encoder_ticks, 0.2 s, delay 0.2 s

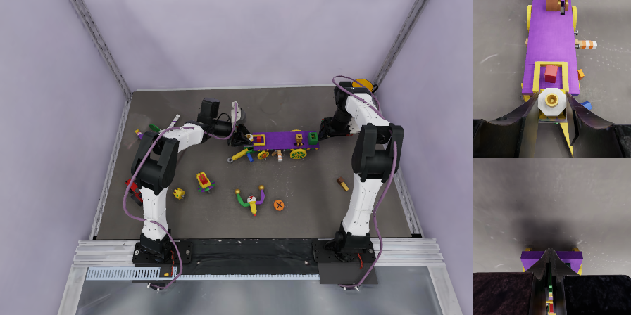R joints -2 121 101 -68 -1 86, 415 -288 69, 2 2 -100, -100 -2 -2, 0. L joints -22 119 78 2 62 34, 406 -2 95, 1 -95 -30, -100 -3 4, 30. Camera -162 12 954, 49 4 -87, 0 -100 -4
2021,3430,3198,1275,2036,3031,0,1803,3402,2935,2067,2752,2438,30

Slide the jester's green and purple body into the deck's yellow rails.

2018,3431,3198,1275,2027,3027,0,1801,3401,2937,2077,2752,2445,0
